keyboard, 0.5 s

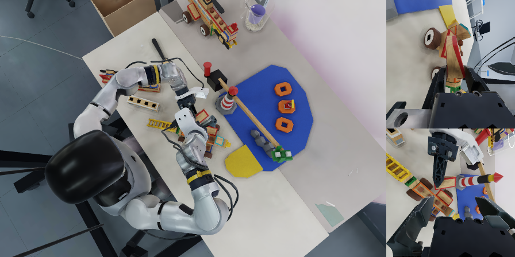R 29 728 151, 19 81 56, 79 -47 40, 81. L 6 804 185, 39 49 -78, -14 -80 -58, 31. Camera 900, 0 98 19, 100 0 0

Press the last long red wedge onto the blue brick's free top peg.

R> a2 f16 w9 q1 L> a1 f1 x31
